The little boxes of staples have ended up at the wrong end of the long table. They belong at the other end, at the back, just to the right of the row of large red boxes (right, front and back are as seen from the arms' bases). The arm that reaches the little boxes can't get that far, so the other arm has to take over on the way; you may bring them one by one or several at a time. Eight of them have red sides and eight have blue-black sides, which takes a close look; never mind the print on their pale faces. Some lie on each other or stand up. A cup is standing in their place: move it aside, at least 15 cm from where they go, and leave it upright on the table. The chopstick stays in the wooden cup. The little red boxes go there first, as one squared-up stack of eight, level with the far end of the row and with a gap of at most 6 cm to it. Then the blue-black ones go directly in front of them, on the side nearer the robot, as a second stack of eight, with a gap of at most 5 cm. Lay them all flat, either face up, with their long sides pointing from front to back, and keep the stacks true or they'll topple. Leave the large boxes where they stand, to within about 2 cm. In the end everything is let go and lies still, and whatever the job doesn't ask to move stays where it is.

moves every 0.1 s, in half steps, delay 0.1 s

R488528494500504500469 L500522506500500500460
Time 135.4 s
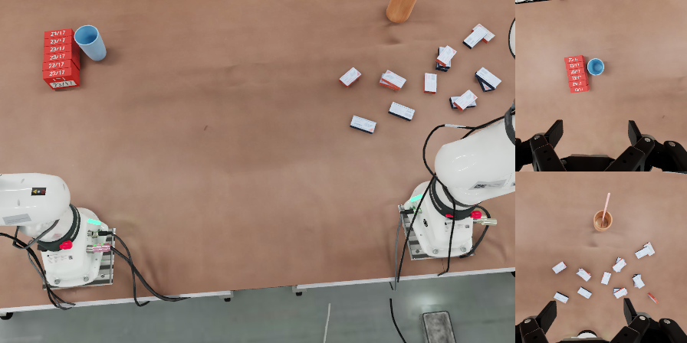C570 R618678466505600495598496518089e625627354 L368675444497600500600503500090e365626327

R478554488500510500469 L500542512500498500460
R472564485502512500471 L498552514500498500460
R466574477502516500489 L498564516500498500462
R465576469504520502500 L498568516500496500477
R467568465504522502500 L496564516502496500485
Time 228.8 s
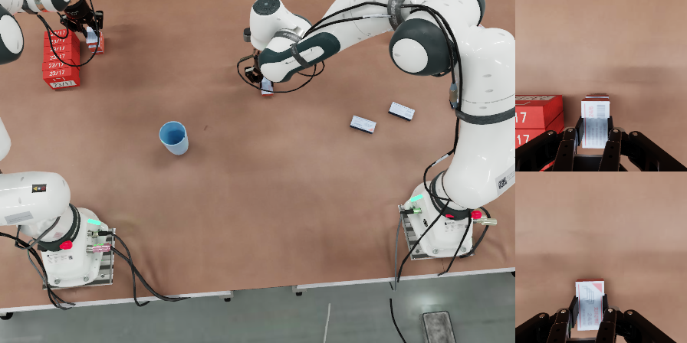C570 R503793433500600499599500512035e584657380 L357783475500600500599500512035e359655373

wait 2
R502504500 L500506498
R502506500 L500510498
R502506500 L500510498
R502506500 L500508500
R502506500500498500524 L500506504500500500524
R500504500502498500524 L500504504500500500524
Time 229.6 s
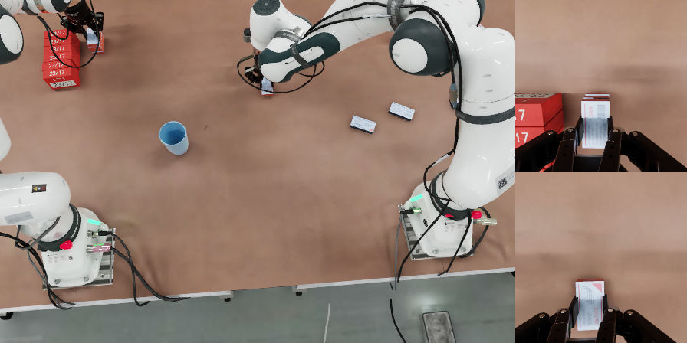C570 R503793433500600499599500512035e584657380 L357784474500600499599500512035e359655372

R502478500502498500524 L500472504500500500524
R504452500502500500515 L502442504500500500518
R534422497500506500500 L520422498500500500505
R566396493500514500500 L538412489
R590396486498518500500 L560432479
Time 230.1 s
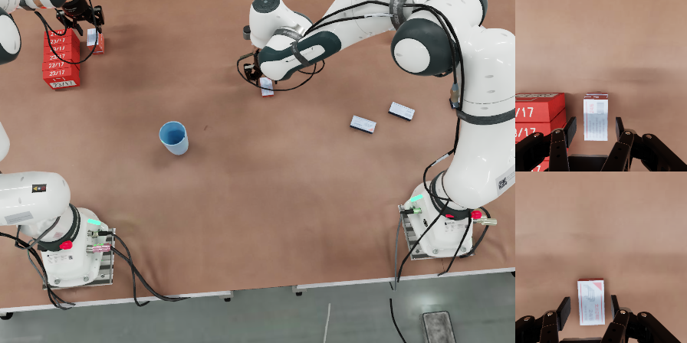C570 R504789434501600501599499512058e585655378 L358777475500600501599499512058e359652370

R606406476498522502500 L571454471
R605422468496522502500 L575476466
R605440464496522502500 L581490464496494502500
R605452462496522504500 L585494464496494502500
R595462466496520504500 L577496468498494502500
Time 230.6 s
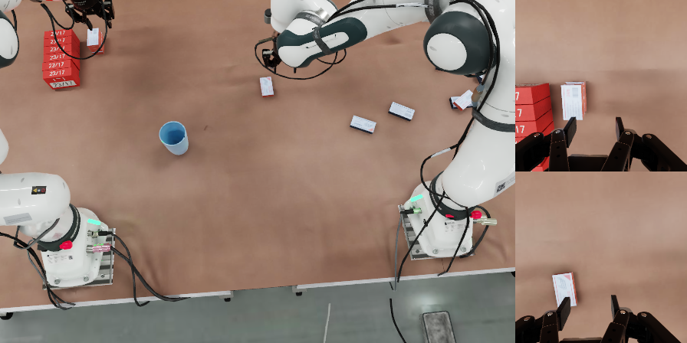C570 R520775434502600501600498502058e595643371 L371769472501600501599499510058e363647365

R595468468498520504500 L579494470498494504500
R597472472498520506500 L579494470500494504500
R591476472498520506500 L573494474500494504500
R595480474500520506500 L575496474
R599482474500520506500 L575496474
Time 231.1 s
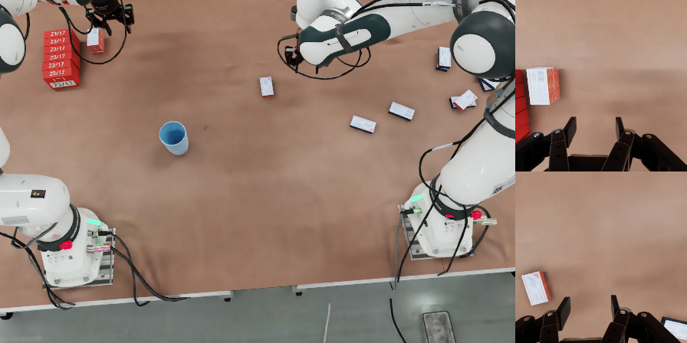C570 R536771432503600500600497491058e603635364 L387769466502600499599498511058e368645363

R592484476500518506500 L570498477
R595486474500518506500 L574498476
R598486476500518506500 L576498476502496504500
R592486476500516508500 L570496479502496504500
R594486478502516508500 L572496479502496506500
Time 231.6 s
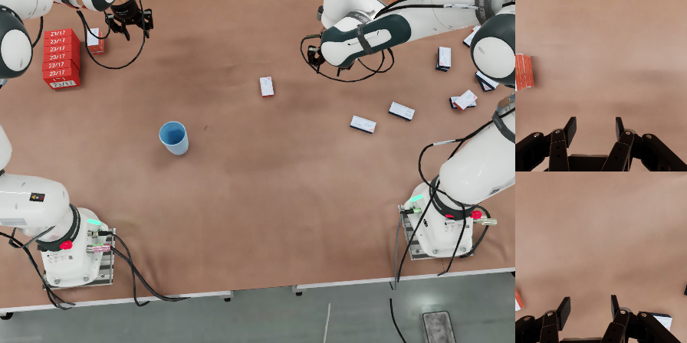C570 R553771430503600499598497479058e609631358 L403769461502600499599498511058e372644362

R598486478502516508500 L576496478502496506500
R592488478502514506500 L570498481502496506500
R594488476502516506500 L572498479502498506500
R596488478502516506500 L574498480502496506500
R590488478502516506500 L566498483504496506500
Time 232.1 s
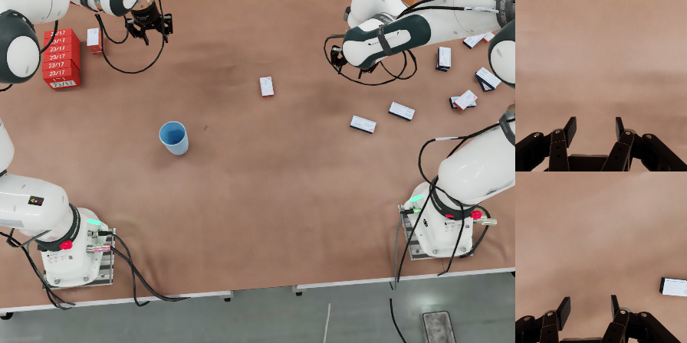C570 R569771428503600499595497470058e615628352 L418769456503600498599497511058e377644361

R594486478502516506500 L570500483504496508500
R596486478502516508500 L574500484504498508500
R590486480504514508500 L568502487504498508500
R592488480504516506500 L572504491504498508500
R594488478504516506500 L574506492504496508500
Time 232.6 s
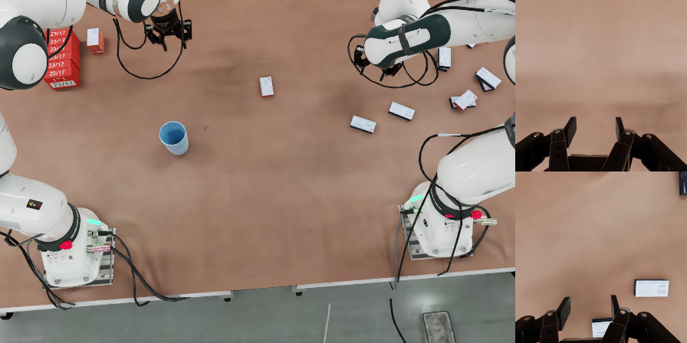C570 R586771427503600498592497460058e619626347 L433768450503600498599497511058e382644359

R588488480504516506500 L570508499504496508500
R592490480504516506500 L576512500504498508500
R594492480504516506500 L582518502504498508500
R588492480504514506500 L576522506504498508500
R590496480504516506500 L580526504502496508500
